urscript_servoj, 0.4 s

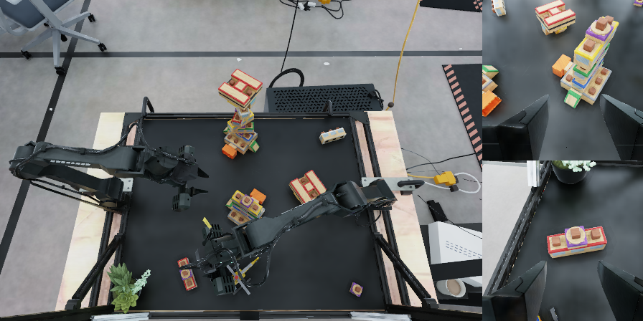R joints 22 138 122 -31 -1 10, -234 128 115, -27 64 -72, 96 25 -13, 46. L joints -1 62 49 -28 -1 0, -4 129 200, -1 -76 -65, -100 1 1, 45. Camera -295 17 1010, 41 0 -91, 0 -100 0
servoj([0.3849, 2.4022, 2.1310, -0.5403, -0.0202, 0.1788]) # right
rq_move(110) # right
servoj([-0.0092, 1.0795, 0.8571, -0.4858, -0.0092, -0.0069]) # left
rq_move(110) # left

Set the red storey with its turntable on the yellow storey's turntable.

servoj([0.3694, 2.4908, 2.1282, -0.3397, -0.0206, -0.0294]) # right
rq_move(108) # right
rq_move(108) # left
